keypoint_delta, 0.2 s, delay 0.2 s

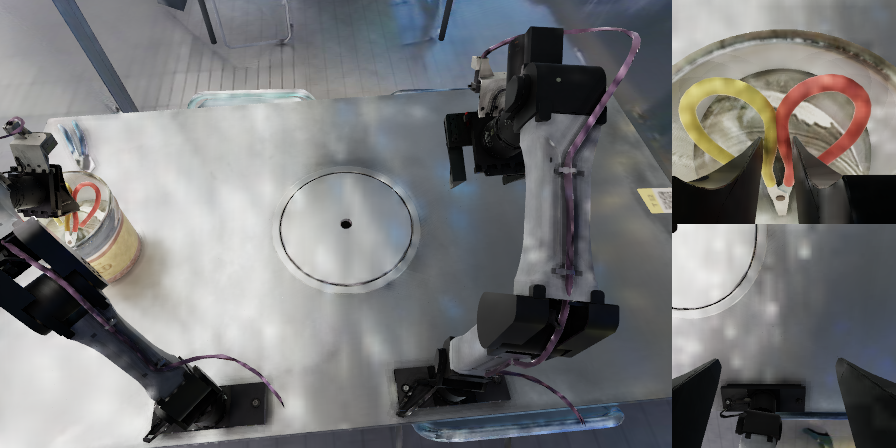R 226 528 409, -5 90 43, 100 1 9, 87. L -569 676 467, 8 75 66, 100 -2 -10, 22. Camera 835, -2 85 52, 100 2 0

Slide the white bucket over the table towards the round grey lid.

R500500500 L503500500519501497477501500
